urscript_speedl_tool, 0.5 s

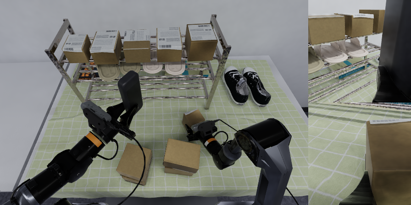R 170 715 375, -32 40 86, 94 0 34, 69. L -85 412 281, 61 1 79, 79 0 -61, 24. Camera 749, -3 82 58, 100 3 0

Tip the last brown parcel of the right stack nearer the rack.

speedl(in_tool([0.002, -0.001, 0.000, 0.00, 0.01, 0.00]), a=5) # right
rq_move(45) # right
speedl(in_tool([0.000, 0.000, 0.000, 0.00, 0.00, 0.00]), a=5) # left
rq_move(255) # left
